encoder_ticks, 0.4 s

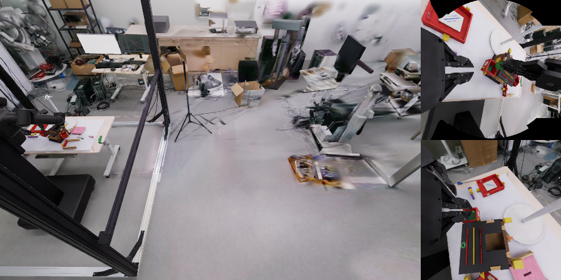R joints -48 -24 80 -110 -134 -18 -71, 361 89 167, 19 32 -93, -40 -84 -38, 7. L joints -43 80 -87 -108 35 -2 -27, 311 218 131, 18 -68 -71, -97 -25 0, 16. Camera -1253 -1711 1713, 67 -1 -74, -2 -100 0
1499,1776,2964,799,523,1848,1242,7,1557,2959,1054,815,2449,2030,1746,16

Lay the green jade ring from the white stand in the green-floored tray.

1507,1779,2970,801,519,1824,1249,0,1557,2959,1054,815,2449,2030,1746,16
